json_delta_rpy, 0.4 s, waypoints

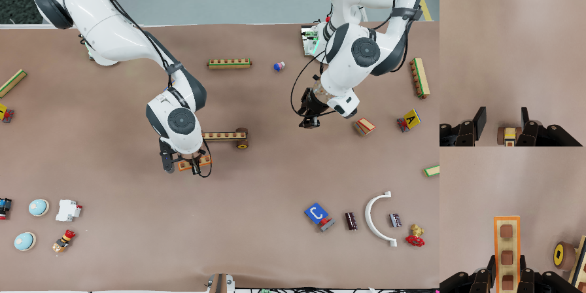R 577 -76 101, 2 -1 -100, -97 -26 -1, 32. L 443 306 203, -1 -14 -99, 100 0 -1, 48. Camera 861 37 1038, -35 -2 -94, -1 100 -2

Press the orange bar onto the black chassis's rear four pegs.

{"right": {"position": {"x": -109.3, "y": 111.8, "z": 14.5}, "rotation": {"roll": 1.3, "pitch": 1.0, "yaw": -12.7}, "grip": 0.00}}
